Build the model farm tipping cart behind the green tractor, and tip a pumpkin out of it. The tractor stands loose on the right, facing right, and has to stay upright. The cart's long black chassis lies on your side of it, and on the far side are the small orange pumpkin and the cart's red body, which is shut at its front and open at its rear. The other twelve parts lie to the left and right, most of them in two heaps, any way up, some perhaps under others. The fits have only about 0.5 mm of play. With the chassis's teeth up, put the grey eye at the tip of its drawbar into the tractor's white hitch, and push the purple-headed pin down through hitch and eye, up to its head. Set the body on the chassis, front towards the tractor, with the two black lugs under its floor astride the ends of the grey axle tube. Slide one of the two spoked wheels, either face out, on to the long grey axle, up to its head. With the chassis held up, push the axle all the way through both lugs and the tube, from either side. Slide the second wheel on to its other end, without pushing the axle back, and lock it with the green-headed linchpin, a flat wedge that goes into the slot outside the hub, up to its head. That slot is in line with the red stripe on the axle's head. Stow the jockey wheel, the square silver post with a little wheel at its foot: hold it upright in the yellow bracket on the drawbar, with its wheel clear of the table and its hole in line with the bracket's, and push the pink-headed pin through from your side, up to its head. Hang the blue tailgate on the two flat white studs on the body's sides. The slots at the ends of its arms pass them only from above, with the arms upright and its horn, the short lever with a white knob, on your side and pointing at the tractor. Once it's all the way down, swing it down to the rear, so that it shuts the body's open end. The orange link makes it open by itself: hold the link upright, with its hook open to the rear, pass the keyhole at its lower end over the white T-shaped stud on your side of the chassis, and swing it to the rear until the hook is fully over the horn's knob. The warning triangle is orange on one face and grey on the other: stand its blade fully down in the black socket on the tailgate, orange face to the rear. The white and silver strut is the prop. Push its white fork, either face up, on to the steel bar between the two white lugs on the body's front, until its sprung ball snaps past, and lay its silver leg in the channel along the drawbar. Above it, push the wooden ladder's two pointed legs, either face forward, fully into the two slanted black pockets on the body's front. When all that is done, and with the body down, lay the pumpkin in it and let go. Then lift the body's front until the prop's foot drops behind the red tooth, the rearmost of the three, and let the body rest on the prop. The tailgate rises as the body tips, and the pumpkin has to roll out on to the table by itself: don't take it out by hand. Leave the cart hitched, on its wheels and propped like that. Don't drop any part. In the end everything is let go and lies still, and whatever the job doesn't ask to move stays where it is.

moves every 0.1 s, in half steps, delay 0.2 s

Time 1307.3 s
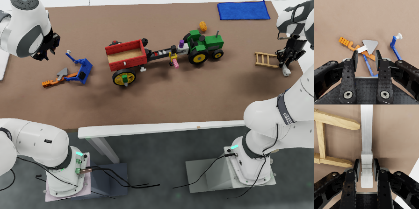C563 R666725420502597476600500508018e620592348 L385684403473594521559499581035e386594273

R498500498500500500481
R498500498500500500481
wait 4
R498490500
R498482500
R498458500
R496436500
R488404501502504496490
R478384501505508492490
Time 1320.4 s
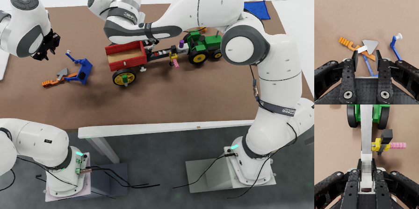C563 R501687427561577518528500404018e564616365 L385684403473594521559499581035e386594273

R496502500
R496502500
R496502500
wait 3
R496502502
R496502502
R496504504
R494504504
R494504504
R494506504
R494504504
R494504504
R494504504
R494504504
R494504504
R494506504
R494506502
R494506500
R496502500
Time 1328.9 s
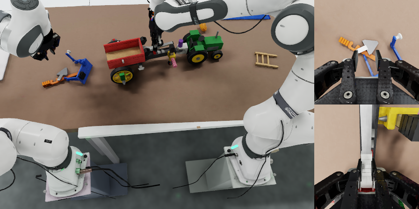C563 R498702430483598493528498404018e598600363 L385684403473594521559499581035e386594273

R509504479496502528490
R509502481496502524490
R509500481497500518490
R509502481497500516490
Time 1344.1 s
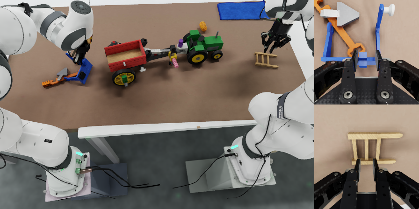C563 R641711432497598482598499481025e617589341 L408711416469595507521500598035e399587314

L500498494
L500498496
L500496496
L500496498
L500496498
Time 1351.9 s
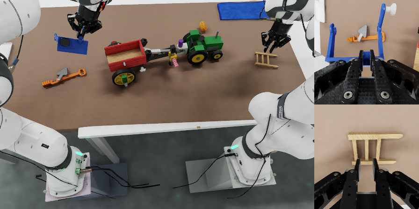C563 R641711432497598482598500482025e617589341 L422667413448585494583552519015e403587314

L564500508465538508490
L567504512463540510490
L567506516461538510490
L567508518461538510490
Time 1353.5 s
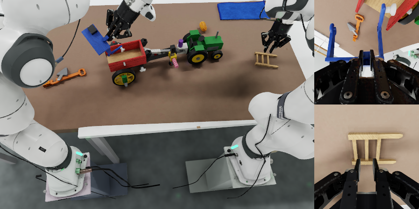C563 R641711432497598482598500482025e617589341 L453664408436574481558531425015e420597336

L562504526463536510490
L560506526465534508490
L546508527477524509490
L540514527481520509490
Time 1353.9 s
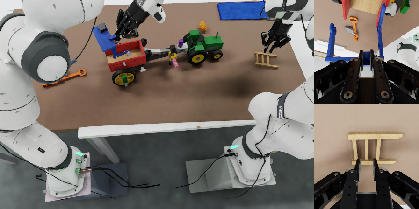C563 R641711432497598482598500482025e617589341 L462663408432569477541510409015e427603343

L534516526483518509490
L526522526489514509490
L521528523495510510490
L515528523501506510490
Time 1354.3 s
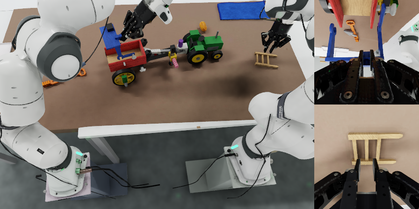C563 R641711432497598482598500482025e617589341 L467664408430567476532499405015e432608348

L509528521503504510490
L505526520505504508490
L505524520505504508490
L505526520507504509490
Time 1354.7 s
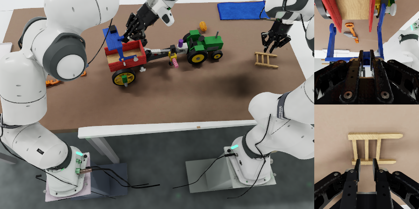C563 R641711432497598482598500482025e617589341 L468666408429566475531497405015e433610349

L505528520507504509490
L505526520507504509490
L505526520507504509490
L505522520507504509490
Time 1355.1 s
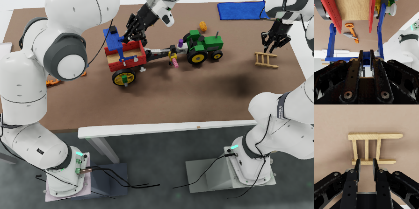C563 R641711432497598482598500482025e617589341 L468667408429566474531496405015e433611349

L505522520507504509490
L505520520507504509490
L505520520507504509490
L505518516508504507490
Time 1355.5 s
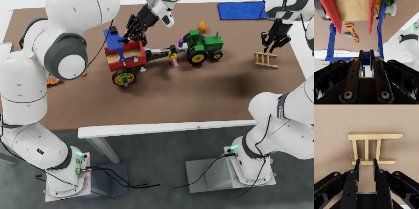C563 R641711432497598482598500482025e617589341 L468668409429566475531497405015e434611350

L505514512506502504490
L502506506
L500498504
L498494502
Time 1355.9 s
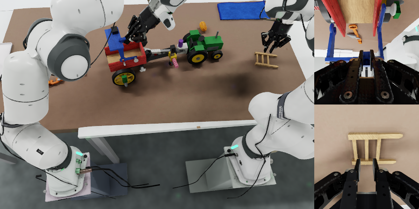C563 R641711432497598482598500482025e617589341 L468671411426564478528499404015e435612350

L498494502
L498494502
L498494500
L498496498
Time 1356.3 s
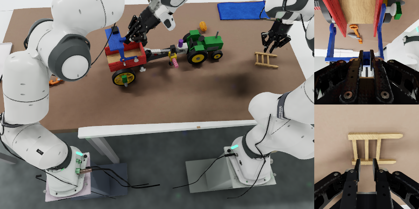C563 R641711432497598482598500482025e617589341 L468671411427564478529500404015e435613350

L498498498
L500498496
L500498494
L500498494
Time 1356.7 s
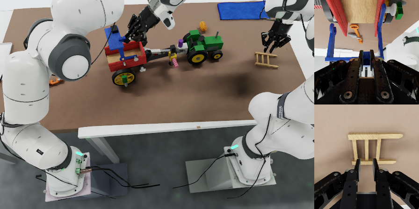C563 R641711432497598482598500482025e617589341 L468670411427565478529501404015e435613350

L500498494
L498498496
L498498496
L498498496
L498500496
L498500496498500502490
L498502496
L498502496
L500504496
L500504496
L500504498
L500504498
L500504498
L500504500
L500504500
hold
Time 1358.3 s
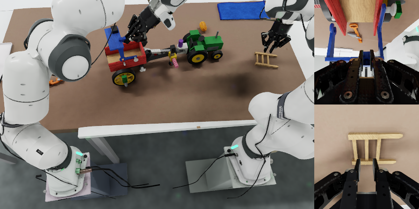C563 R641711432497598482598500481025e617589341 L468670410426564478529501404015e435613350

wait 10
L502500502498500500490
hold
L502502502
L502502502496500500490
L502504502
L502506502
L502506500
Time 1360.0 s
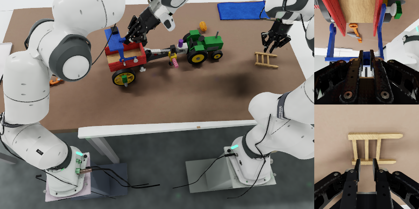C563 R641711432497598482598500482025e617589341 L468671411426563478529500404015e436613351

L502508500
L502510502
L502512502
L502512502
L502514502
L502512502
L502510502
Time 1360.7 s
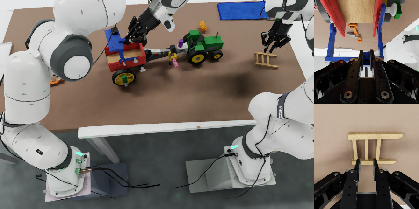C563 R641711432497598482598500482025e617589341 L468672410426563477529499404015e436613351

L502506502
L502504502
L502504502
L502504502
L502504502
L502504502
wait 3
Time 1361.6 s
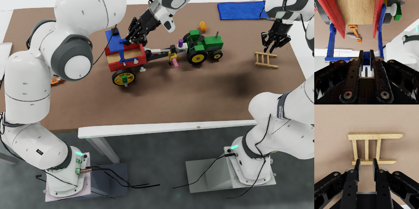C563 R641711432497598482598500482025e617589341 L468673411426563477529499404015e436614351

L496498498
L496498498
L496498498
L496498498
L496500498
L496502498
L496504498
L496506498
L498506498
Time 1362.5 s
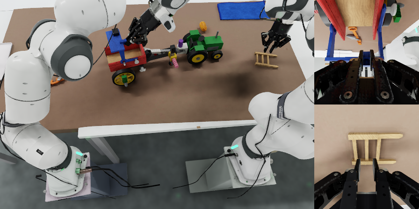C563 R641711432497598482598500482025e617589341 L469674411426564477529498404015e436614351

L498510498
L498512498
L498514498
L498516498
L498516498
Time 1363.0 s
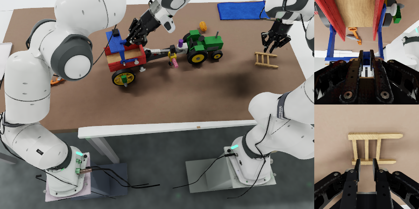C563 R641711432497598482598500482025e617589341 L469675411426563477529498404015e436614351

L498516498
L498516498
L500516500
L500514498
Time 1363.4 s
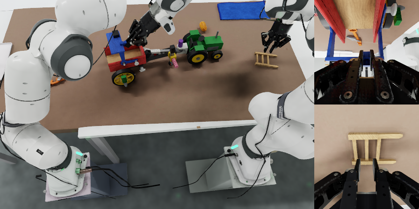C563 R641711432497598482598500482025e617589341 L468676411426563477529498404015e436614352

L500512498
L500510500
L500510500
L500510500
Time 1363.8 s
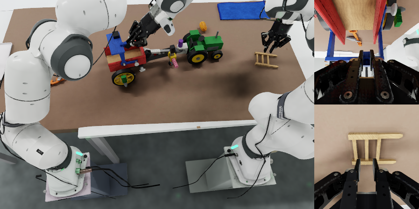C563 R641711432497598482598500482025e617589341 L468677411426563477529499404015e436614352

L500510500
L500510500
L500510500
L500510500
L500508500
L500508500
L500508500
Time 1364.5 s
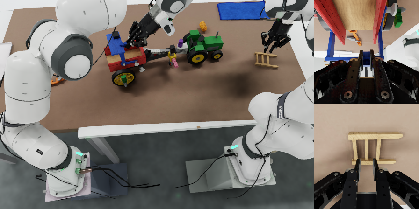C563 R641711432497598482598500482025e617589341 L468678411426563477529499404015e435614351

L500508500
L500508500
L500508500
L498506498500500496490
L494506498501500492490
L488504495503500482490
L482500495508500474490
L474498492510500467490
L467496490512500463490
L461494487515502461490
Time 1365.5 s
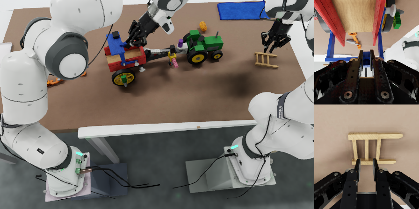C563 R641711432497598482598500482025e617589341 L468678411431568477530498405015e432610350

L457494487515502461490
L453496485515504461490
L451496485515506461490
L449500483514506463490
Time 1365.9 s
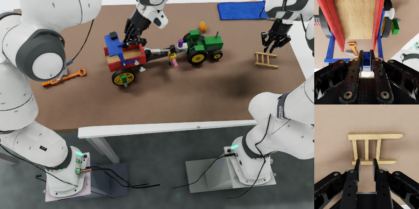C563 R641711432497598482598500482025e617589341 L466677410447582481532498405015e421600341

L449502483514506463490
L449504483515508461490
L449506485515508461490
L449510485515508461490
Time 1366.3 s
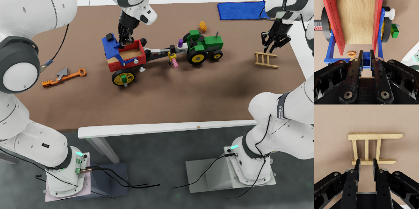C563 R641711432497598482598500482025e617589341 L462677409467594487532498405015e411591325

L451512485515508461490
L451514485514508463490
L453518485516508463490
L453520485516508463490
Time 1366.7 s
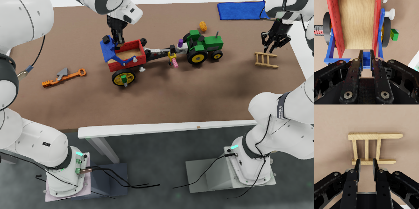C563 R641711432497598482598500482025e617589341 L458677407488599494532498405015e404587311

L455522487516508463490
L457524487516508463490
L461526487516508463490
L467526490518508463490
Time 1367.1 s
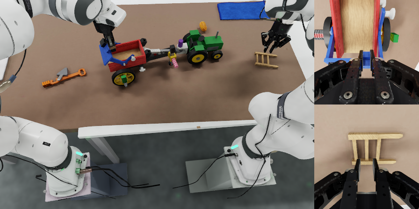C563 R641711432497598482598500482025e617589341 L454679406509600501532498405015e398587300

L473524490519508461490
L480522493519508461490
L487518491521508461490
L490514493521508461490
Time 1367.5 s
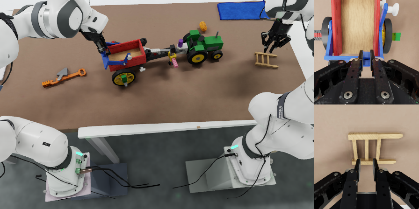C563 R641711432497598482598500482025e617589341 L449683405526596506532497405015e393588292

L496510494520508463490
L500500496518508471490
L504494496518510475490
L508488499518510475490
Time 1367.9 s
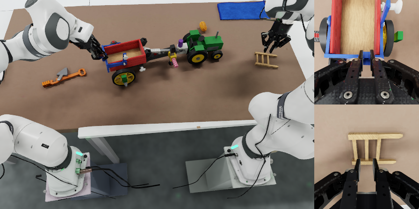C563 R641711432497598482598500482025e617589341 L445688404543589512533497405015e388589288

L510482499515510479490
L512484499515510481490
L514484499515510481490
L514484499515510483490
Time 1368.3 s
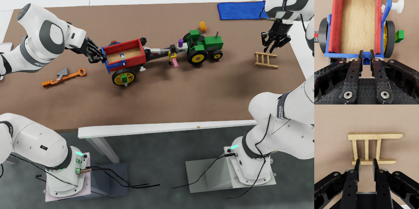C563 R641711432497598482598500482025e617589341 L444691404553584516533497406015e383590288

L516486499513510485490e482504495
L516484501513510489490e488504495
L518482501510510493490
L518482501510510497490
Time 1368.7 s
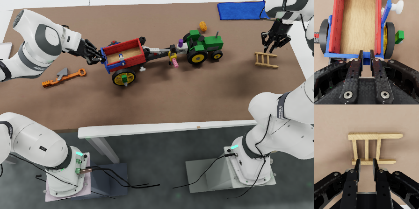C563 R641711432497598482598500482025e617589341 L443691403558580518533497406015e381590287

L518482501510512497490
L518482501510512497490
L518484501510512497490
L518484501510512497490
L518484501510510497490
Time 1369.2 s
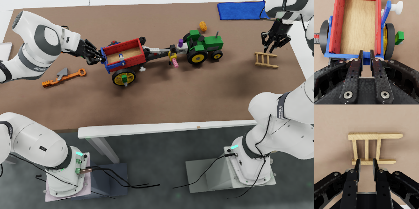C563 R641711432497598482598500482025e617589341 L443691404559579518533497406015e381590287

L518484501510510497490
L518484501510510499490
L518484501510512499490
L518484501510512499490
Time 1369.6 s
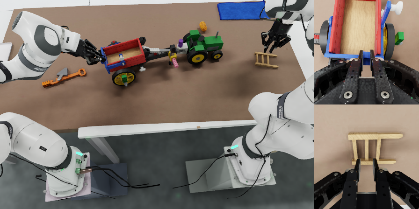C563 R641711432497598482598500482025e617589341 L443691404559579518533497406015e381590287

L518484501510512499490
L518484501510512499490
L518484501510512499490
L518484501510512499490
L518484501510512499490
L518484501510512499490
L518484501510510499490
L518482501510510499490
L518482501510510499490
L518482501510510499490
L518482501510510499490
L518482501508510499490
L516484499506508498490
L512486499504506498490
L508488499
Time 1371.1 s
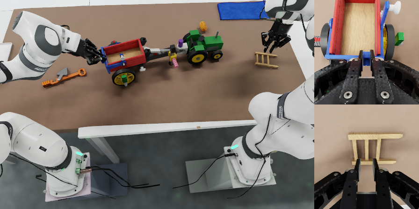C563 R641711432497598482598500482025e617589341 L444690404559578519530500405015e381590287

L506490498
L502492498
L502492498
L502492498
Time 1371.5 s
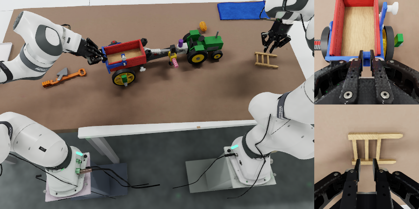C563 R641711432497598482598500482025e617589341 L445690404560578519529502404015e381590287

L502492498
L502492498
L500492500
L500494500
L500496502
L498496502
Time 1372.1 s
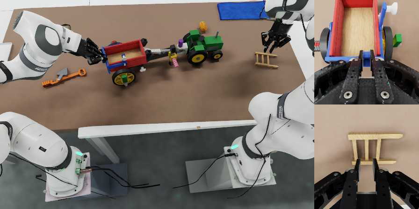C563 R641711432497598482598500482025e617589341 L446689403560578519528501404015e381590286

L498498502
L498498502
L496498502
L496498502
L496500502
L496500502
L496500502
L496500502
L496500502500498500517
L496500502500498500517
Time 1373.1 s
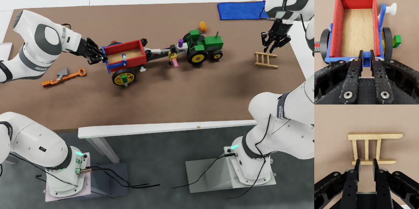C563 R641711432497598482598500482025e617589341 L446689403560577519528501404015e380590286

L498500502500498500517
L498502500498500500509
L500508498
L500512498
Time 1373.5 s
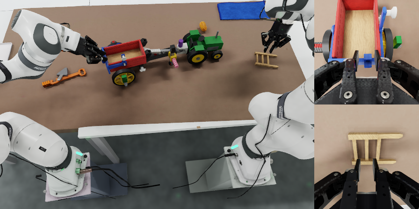C563 R641711432497598482598500482025e617589341 L445687404561577519529502404032e380591286

L500512500
L500510500
L500510500
L500510502
L500510502
L500506502
L500498502
L500480502
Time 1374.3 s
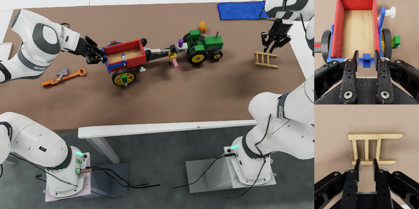C563 R641711432497598482598500482025e617589341 L445688403561577519528500404031e380591286

L500464502
L498442504
L496426502
L478430497504500504514
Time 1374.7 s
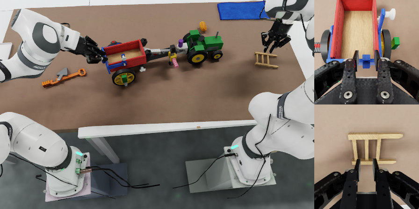C563 R641711432497598482598500482025e617589341 L446686404562577518529499404031e380591286

L463438490504498506514
L437468482504498506513
L419492477503496508500
L419506477501498508500
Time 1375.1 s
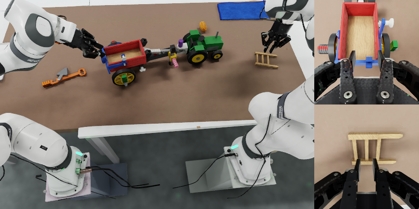C563 R641711432497598482598500482025e617589341 L443679405561578517529498404045e381592282

L416522472501498508500
L414528470501498508500
L412532468503500508500
L408532468505502508500
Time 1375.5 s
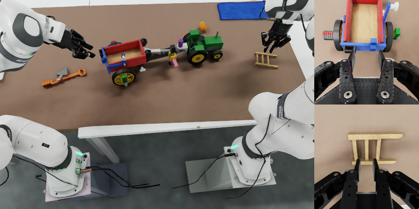C563 R641711432497598482598500482025e617589341 L432680404558580518533497405045e381592279

L408532466505502508500
L410532468506502506500
L410532468505502508500
L410532468505502508500
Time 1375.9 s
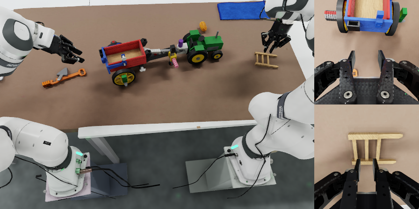C563 R641711432497598482598500482025e617589341 L419687402555582518535497407045e382593277

L414532470505502508500
L414534470505502508500
L412536472503502508500
L411538474503504508500
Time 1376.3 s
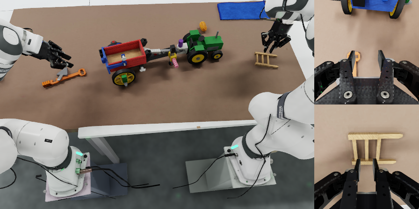C563 R641711432497598482598500482025e617589341 L405692399552583519538497407045e383593276

L409540476501504510500
L407544478501504510500
L409548480499502512500
L407548480499502512500
